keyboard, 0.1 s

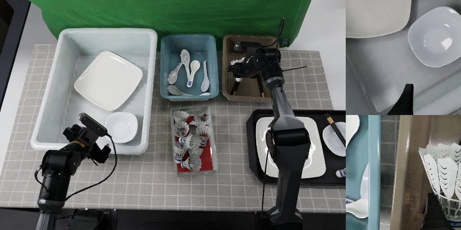R 215 896 539, -17 93 31, 98 17 2, 32. L -277 798 257, 5 84 53, 78 30 -54, 78. Camera 1016, -4 92 39, 100 4 0

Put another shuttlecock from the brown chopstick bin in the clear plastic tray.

R> a1 x2
